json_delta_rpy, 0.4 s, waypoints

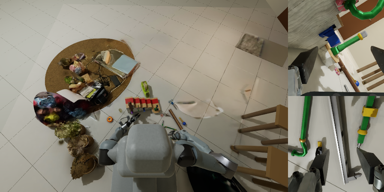R 160 -293 79, 10 18 -98, -99 -7 -12, 44. L 390 62 106, 66 -74 8, -42 -28 86, 79. Camera 27 25 1453, 41 -1 -91, 0 -100 2

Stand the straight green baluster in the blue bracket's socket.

{"right": {"position": {"x": -36.8, "y": -41.9, "z": -8.8}, "rotation": {"roll": 4.4, "pitch": 7.2, "yaw": -7.1}, "grip": 0.44}, "left": {"position": {"x": -0.2, "y": -0.2, "z": 0.0}, "rotation": {"roll": 0.1, "pitch": 0.1, "yaw": 0.1}, "grip": 0.79}}
